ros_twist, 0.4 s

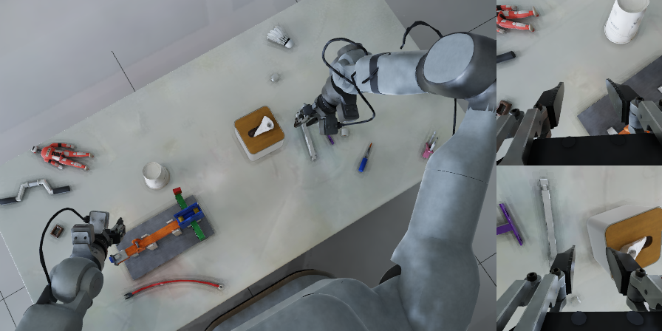R 448 -333 136, 11 32 -94, 23 91 33, 37. L 456 241 133, 46 -20 -86, -48 -87 -6, 47. Camera 143 0 1365, 21 -12 -97, -48 -88 0

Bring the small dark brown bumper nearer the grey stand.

right_twist: {linear: {x: 0.003, y: -0.040, z: -0.035}, angular: {x: -0.35, y: 0.07, z: -0.02}}
right_gripper: {position: 0.036}
left_twist: {linear: {x: 0.035, y: 0.109, z: -0.014}, angular: {x: 0.07, y: 0.13, z: -0.28}}
left_gripper: {position: 0.047}
